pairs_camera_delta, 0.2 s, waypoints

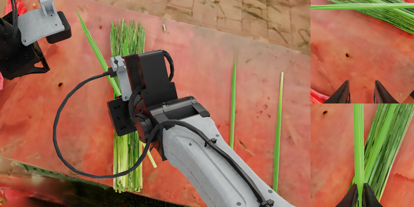R -59 7 672, -36 -7 93, 90 -30 32, 8. L -216 -79 623, 26 21 94, 48 82 -31, 28. Camera 718, 13 -49 -86

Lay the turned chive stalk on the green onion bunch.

R: position x=+18 y=-4 z=-9 rotation rx=+0.1 ry=+8.3 rz=+13.7 grip=-3 | L: position x=-17 y=+5 z=+3 rotation rx=-0.3 ry=-6.9 rz=-14.1 grip=-1
